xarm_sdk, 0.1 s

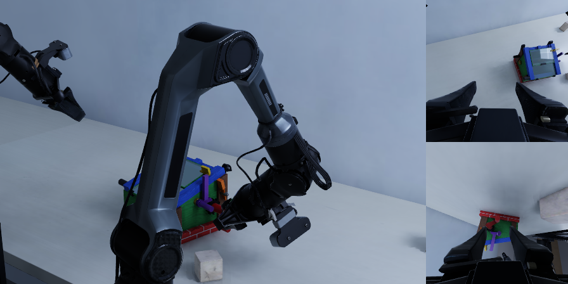R 314 -210 75, 23 73 -65, -97 14 -19, 48. L 291 210 209, 62 -25 -74, -36 -93 1, 85. Camera -577 -894 577, 73 61 -31, 64 -77 0
right.set_servo_cartesian([314.0, -209.5, 74.8, -163.6, 47.8, -86.1])
right.set_gripper_position(408)
left.set_servo_cartesian([290.7, 209.8, 209.0, 179.4, -42.1, -20.7])
left.set_gripper_position(723)

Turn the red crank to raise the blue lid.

right.set_servo_cartesian([310.8, -205.9, 76.4, -165.3, 49.3, -87.8])
right.set_gripper_position(411)
left.set_servo_cartesian([290.7, 209.8, 209.0, 179.4, -42.2, -20.7])
left.set_gripper_position(724)
